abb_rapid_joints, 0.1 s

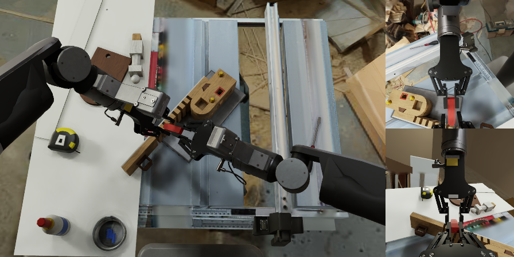R joints 78 48 -110 -110 63 -9 -5, 430 65 144, 43 86 -26, 90 -40 15, 13. L joints -108 41 127 -80 -55 -13 -62, 444 93 137, -13 -62 -77, -91 39 -16, 22. Camera 172 32 909, 33 0 -95, 1 -100 0
T_ROB_R: MoveAbsJ [77.9,48.1,-109.8,-109.5,62.6,-8.6,-5.2], vmax, fine, tool0;
T_ROB_R: g_MoveTo 13.1;
T_ROB_L: MoveAbsJ [-107.6,41.5,127.2,-80.1,-55.1,-13.4,-61.6], vmax, fine, tool0;
T_ROB_L: g_MoveTo 22.2;

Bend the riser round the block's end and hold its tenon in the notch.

T_ROB_R: g_MoveTo 0.0;
T_ROB_L: MoveAbsJ [-108.8,42.9,127.6,-80.8,-54.1,-13.5,-62.7], vmax, fine, tool0;
T_ROB_L: g_MoveTo 28.1;
